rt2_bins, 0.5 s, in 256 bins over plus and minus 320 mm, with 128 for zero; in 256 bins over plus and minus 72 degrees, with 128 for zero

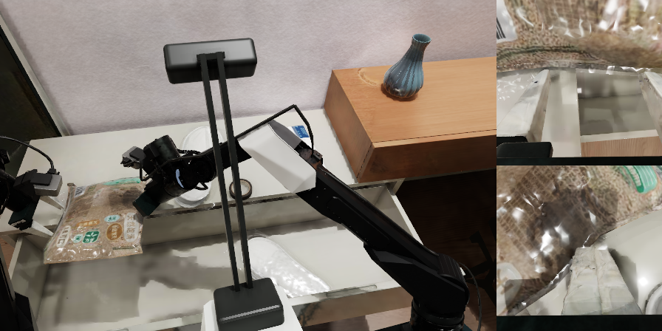R 367 182 330, 33 61 -71, 76 -62 -18, 0. L 360 391 328, -9 -36 -93, -99 9 5, 76. Camera -119 29 987, 63 -14 -77, -22 -97 0

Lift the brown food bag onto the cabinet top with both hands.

0 145 128 120 130 122 126 255 149 128 120 128 122 122 65
